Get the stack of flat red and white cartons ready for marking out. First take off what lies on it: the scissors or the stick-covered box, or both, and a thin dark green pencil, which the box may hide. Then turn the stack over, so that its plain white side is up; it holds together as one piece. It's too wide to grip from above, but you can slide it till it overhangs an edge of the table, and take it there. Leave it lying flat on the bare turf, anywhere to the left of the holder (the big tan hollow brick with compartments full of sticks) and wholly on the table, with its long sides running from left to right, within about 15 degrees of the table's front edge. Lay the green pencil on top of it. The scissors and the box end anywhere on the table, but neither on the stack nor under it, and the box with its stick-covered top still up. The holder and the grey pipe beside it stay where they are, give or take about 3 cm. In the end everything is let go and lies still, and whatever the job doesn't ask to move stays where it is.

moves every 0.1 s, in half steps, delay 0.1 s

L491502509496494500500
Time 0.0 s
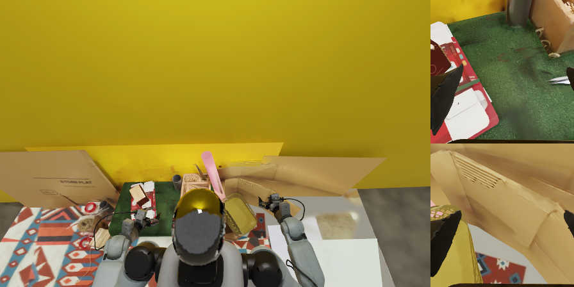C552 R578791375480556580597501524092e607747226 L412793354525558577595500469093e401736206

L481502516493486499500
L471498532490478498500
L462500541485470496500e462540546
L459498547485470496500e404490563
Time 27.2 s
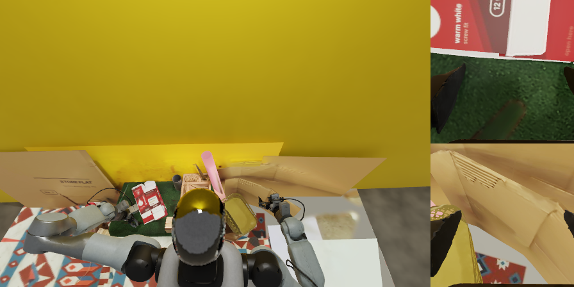C552 R578791375480556580597501524092e607747226 L382833355530593523557502418089e356685291

L564498502507470492500
L557498489503484492500
L548498494502486495500
L549498505505478493500
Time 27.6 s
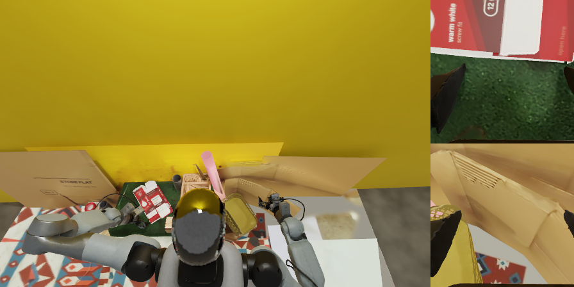C552 R578791375480556580597501524092e607747226 L391833355529591530569502428089e356685290

L553490498504484491500
L536484496502490495500
L519452511
L513426522
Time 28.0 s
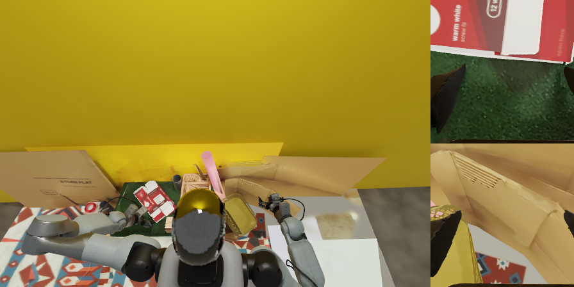C552 R578791375480556580597501524092e607747226 L398831355528589536577501436089e356684290

L515442548
L523474560
L524482571
L512488546
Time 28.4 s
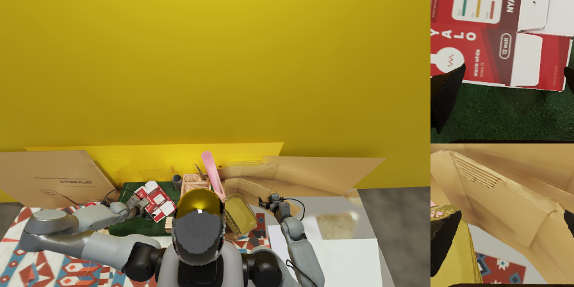C552 R578791375480556580597501524092e607747226 L401822364529589535577500436089e357680290

L510494547501502502500
L515502557
L520494577
L512494555e504514534
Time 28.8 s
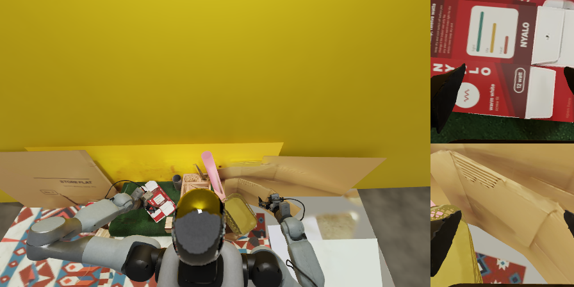C552 R578791375480556580597501524092e607747226 L404821375528590534575501434089e354693286

L516490564504496494500e527388634
L504492572e537328687
L506496584e551324709
L507496577e552320704
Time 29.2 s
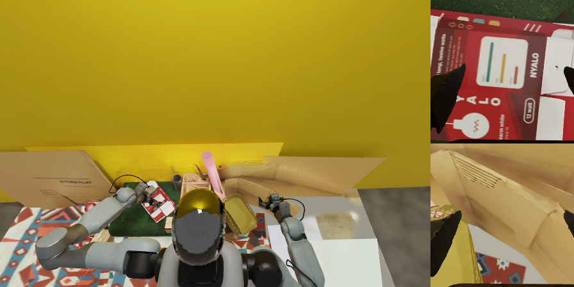C552 R578791375480556580597501524092e607747226 L408821383530589535576500435089e354710284

L509500581e563312717
L505504582500502504500e571310719
L502504580501502506500e576312712
L489502572502502508500e579318695
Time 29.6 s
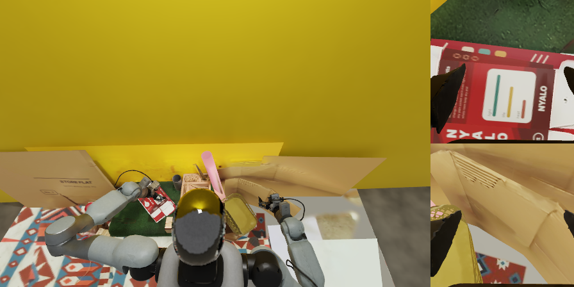C552 R578791375480556580597501524092e607747226 L413823392532588534575497434089e356709296

L474498564501500511500e577330672
L449492554503498514500e569352635
L424490549504494518500e555384593
L422494541505494515500e537430551
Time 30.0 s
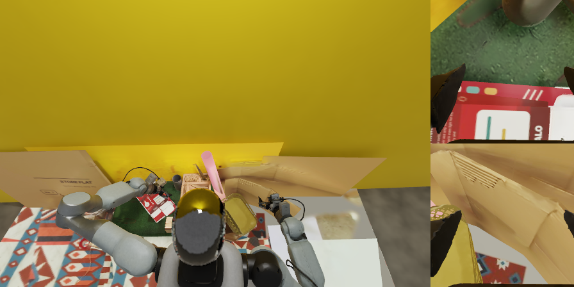C552 R578791375480556580597501524092e607747226 L419825399534588533574497433089e362696315

L465504520501498506500
L499512503
L503510505
L504510507
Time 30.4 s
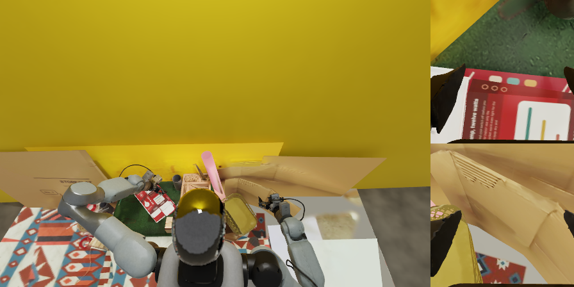C552 R578791375480556580597501524092e607747226 L411825403529589534575501434089e367689322

L501508506
L502504504
hold
hold
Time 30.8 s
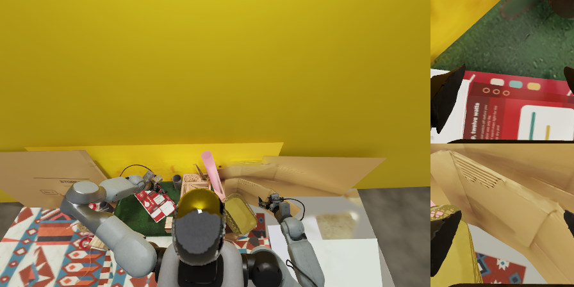C552 R578791375480556580597501524092e607747226 L411827404529590534575501434089e368689324

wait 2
L504500507502506499500
L505504511503512496500
L501520511503510496500
L495536507504506498500
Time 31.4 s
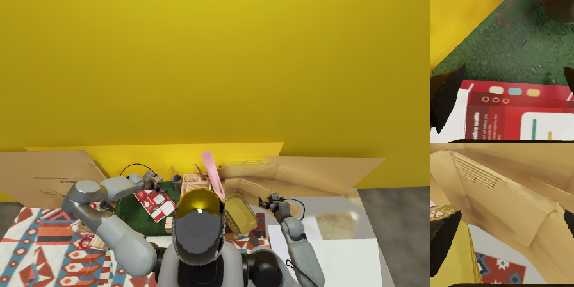C552 R578791375480556580597501524092e607747226 L413828406532588534572500430089e369690325

L485532492499502503500
L475520481496496504500
L464508473491490509500
L453506459486484512500
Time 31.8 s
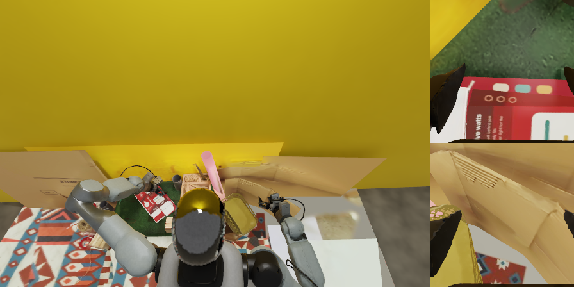C552 R578791375480556580597501524092e607747226 L410832404531589533572501430089e369692326

L450504449482482513500e479496466
L447506444480482514500e478498464
L452504444483480511500
L455500446487480509500
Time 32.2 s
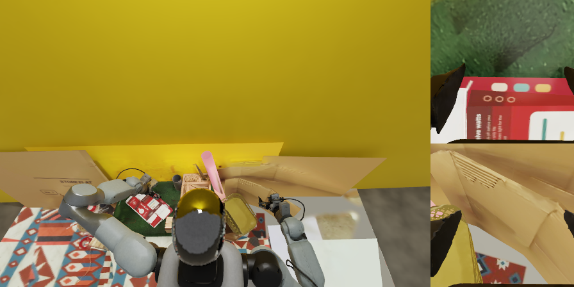C552 R578791375480556580597501524092e607747226 L399833395518595525580501440089e366691320

L456500439489480505500
L457500436493480504500
L478502460496488502500
L482502460497488499500
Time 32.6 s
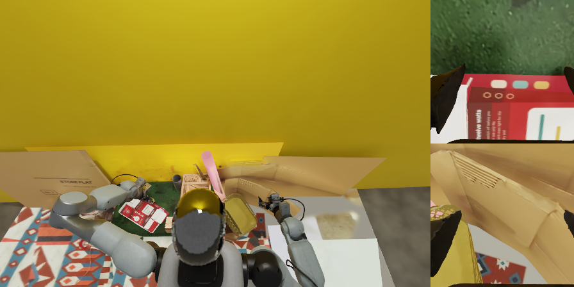C552 R578791375480556580597501524092e607747226 L389833385510597521588501452089e361691311

L471498447499482498500e477502440
L478504455499488498500e486496462
L485504456499490498500
L475498450500484500500
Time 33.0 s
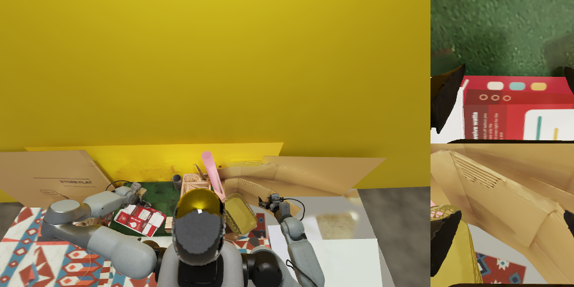C552 R578791375480556580597501524092e607747226 L384833377508597522592501461089e357693301

L472502436497480499500
L483502439499482498500
L490500453501486497500
L497498463502486495500e502528432
